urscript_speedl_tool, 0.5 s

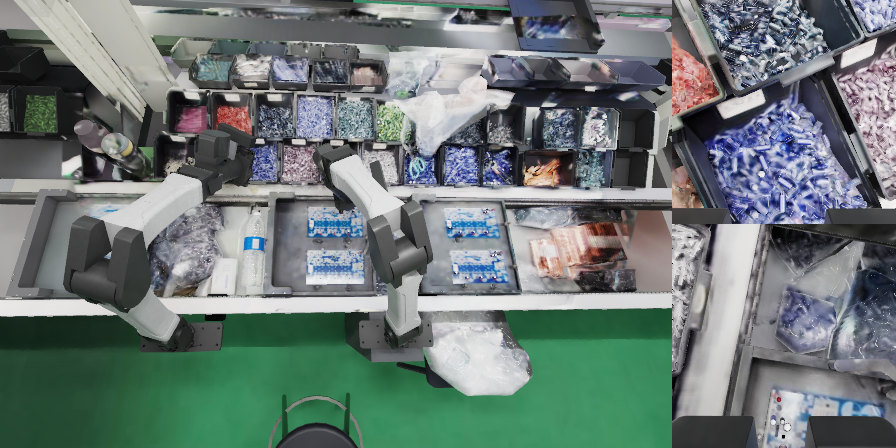R 83 816 315, 45 89 4, 17 -4 -98, 4. L -208 794 406, 31 72 62, 90 0 -44, 13. Camera 956, 6 95 31, 100 -6 0

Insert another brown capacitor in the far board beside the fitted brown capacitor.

speedl(in_tool([-0.005, 0.001, 0.009, 0.00, 0.00, 0.00]), a=5) # right
rq_move(255) # right
speedl(in_tool([0.000, 0.000, 0.000, 0.00, 0.00, 0.00]), a=5) # left
rq_move(209) # left
